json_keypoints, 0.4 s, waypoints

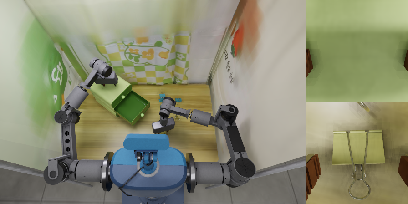R 302 -72 37, 0 0 -100, 29 -96 0, 58. L 547 279 235, 21 0 -98, 1 -100 1, 68. Camera -116 -37 1232, 47 3 -88, 2 -100 -2
{"right": {"points": [301.6, -72.3, 157.1, 290.7, -35.3, 37.0, 313.4, -109.7, 37.1]}, "left": {"points": [522.0, 279.7, 352.8, 547.4, 235.2, 235.7, 546.9, 323.2, 235.2]}}

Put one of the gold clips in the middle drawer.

{"right": {"points": [300.4, -72.1, 134.2, 294.5, -51.4, 14.2, 306.9, -93.1, 14.2]}, "left": {"points": [522.1, 279.6, 352.8, 547.7, 235.0, 235.8, 547.2, 323.0, 235.3]}}
